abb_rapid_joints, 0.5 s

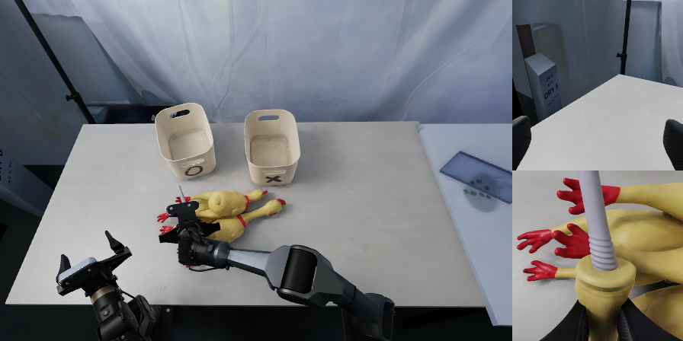R joints 73 129 -104 -36 48 79, 253 192 98, 55 25 -80, 27 -95 -11, 22. L joints 36 2 -2 -3 12 7, 147 408 219, 80 59 -9, 59 -81 -6, 99. Camera -85 -30 929, 54 3 -84, 1 -100 -2
T_ROB_R: MoveAbsJ [72.7,129.1,-103.7,-35.7,47.9,79.4], vmax, fine, tool0;
T_ROB_R: g_MoveTo 22.5;
T_ROB_L: MoveAbsJ [36.2,2.3,-2.2,-3.2,12.4,7.3], vmax, fine, tool0;
T_ROB_L: g_MoveTo 99.1;

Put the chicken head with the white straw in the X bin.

T_ROB_R: MoveAbsJ [70.7,125.4,-113.2,-29.4,56.9,68.6], vmax, fine, tool0;
T_ROB_R: g_MoveTo 0.0;
